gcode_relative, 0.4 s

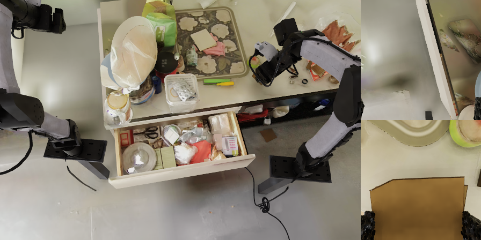R 331 -267 518, 17 18 -97, 70 -71 0, 74. L 278 447 746, 50 1 -87, -1 -100 -2, 94. Camera -261 19 1340, 41 2 -91, 9 -100 2

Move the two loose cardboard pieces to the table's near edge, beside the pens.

T1 G91 G1 X-18.7 Y-0.3 Z-43.7 A0.1 B0.0 C0.3 S67.4
